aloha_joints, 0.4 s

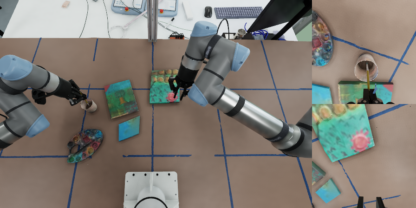R joints 46 -45 91 -111 144 67, 461 -127 196, -40 15 -91, -36 -93 0, 26. L joints -49 -101 -105 -117 -125 -171, 477 342 154, 10 -24 -97, 95 33 2, 5. Camera 194 -4 829, 34 -2 -94, -1 -100 2
[-0.858, -1.766, -1.830, -2.048, -2.180, -2.993, 0.05, 0.807, -0.793, 1.580, -1.945, 2.507, 1.163, 0.30]

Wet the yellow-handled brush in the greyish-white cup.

[-0.842, -1.764, -1.810, -2.068, -2.164, -2.999, 0.00, 0.807, -0.793, 1.580, -1.945, 2.507, 1.163, 0.30]
